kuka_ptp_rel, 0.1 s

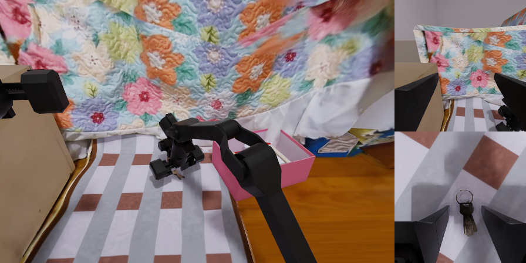R joints 33 136 109 -42 0 1, 456 40 15, 30 18 -94, 52 -86 0, 49. L joints 5 37 62 -23 0 0, 246 271 445, 100 9 4, 9 -100 -1, 86. Camera -121 -22 569, 84 -2 -55, -3 -100 0

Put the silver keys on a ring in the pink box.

R: PTP_REL {A1 0.03, A2 0.11, A3 -0.08, A4 0.18, A5 -0.10, A6 0.04}
R: GRIP(47.7)
